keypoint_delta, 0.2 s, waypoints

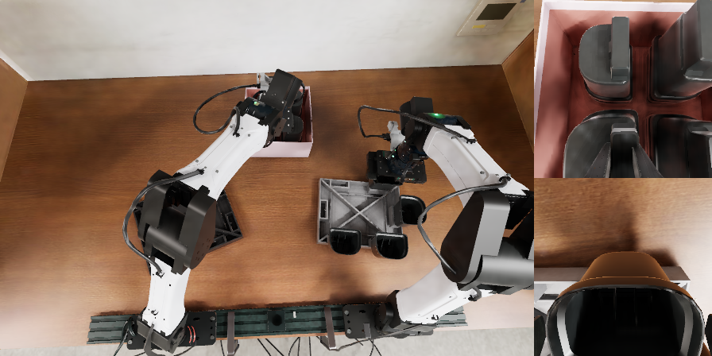R 308 710 286, 0 100 -2, 100 0 -10, 95. L 3 659 440, 0 80 60, 100 -1 1, 11. Camera 794, -1 93 37, 100 1 0

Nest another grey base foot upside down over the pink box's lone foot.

R500500500495500501504500500 L502529501485505493507504493
